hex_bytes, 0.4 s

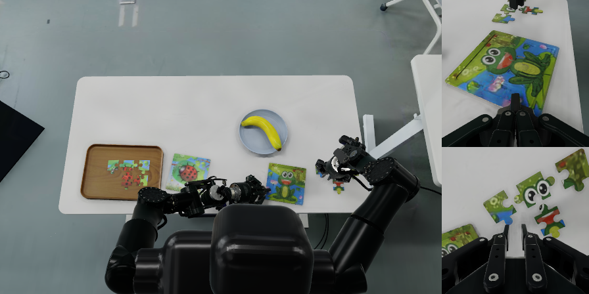R 407 1255 312, 0 100 0, 87 0 -50, 20. L 178 1278 261, 79 59 19, 23 0 -97, 0. Camera 1296, 0 95 32, 100 0 0

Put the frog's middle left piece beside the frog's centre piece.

69D65380280B7F1BB1C448008077FF7F6802805FFF
